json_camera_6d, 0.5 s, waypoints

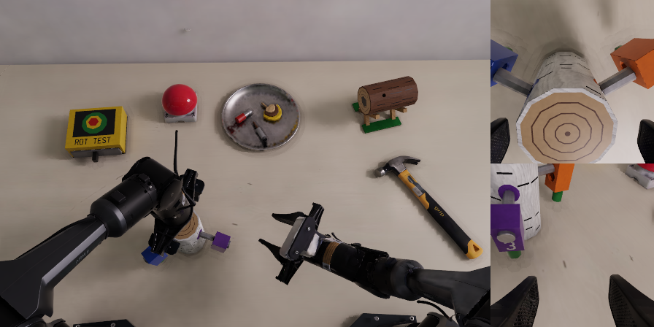R 55 136 792, -73 -21 65, 48 -84 27, 51. L -125 113 776, 4 39 92, 34 -87 35, 95. Camera 876, 0 -43 -90
{"right": {"position": [0.055, 0.136, 0.792], "rotation": [-0.487, -0.504, -0.713, 0.478, -0.838, 0.265], "gripper": 0.051}, "left": {"position": [-0.125, 0.113, 0.776], "rotation": [-0.938, -0.303, 0.170, 0.345, -0.872, 0.348], "gripper": 0.095}}

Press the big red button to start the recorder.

{"right": {"position": [0.111, 0.080, 0.832], "rotation": [-0.607, -0.531, -0.591, 0.605, -0.791, 0.090], "gripper": 0.052}, "left": {"position": [-0.122, 0.079, 0.736], "rotation": [-0.920, -0.337, 0.200, 0.377, -0.900, 0.218], "gripper": 0.039}}
